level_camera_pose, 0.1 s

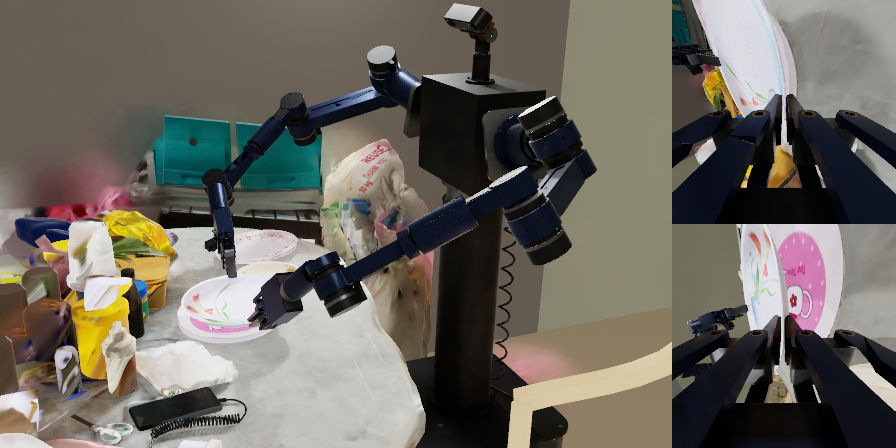R -252 761 1731, 23 48 -85, -11 88 46, 3. L -171 759 1481, -45 66 60, 26 74 -62, 4. Camera 851, 0 34 94, 100 0 0
R437690683523548415489588546003 L457690620455566560526574438004

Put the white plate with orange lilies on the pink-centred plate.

R434691685523549416489587548000 L455690622454566560525574438000
